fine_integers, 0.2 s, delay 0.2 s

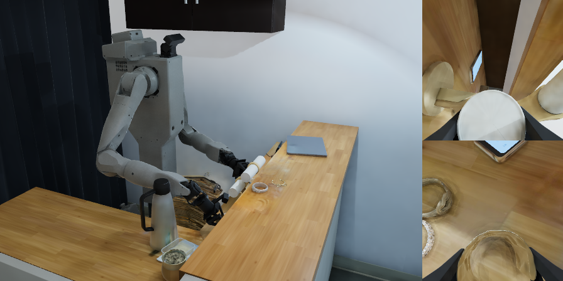R 580 -485 58, 60 28 -75, 33 -94 -9, 59. L 592 -111 116, 76 -64 -13, 16 -1 99, 49. Base. Head 0 40. Camera 1034 -1834 960, -33 88 -34, 94 35 0
58008,-48550,5840,-27308,-4130,-10095,5917,59155,-11116,11601,15404,8059,5762,4949,0,0,0,0,6967

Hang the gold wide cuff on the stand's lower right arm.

57492,-45173,7730,-24911,345,-9713,5230,59143,-11105,11603,15419,8074,5756,4527,-12,-4,4,0,6967
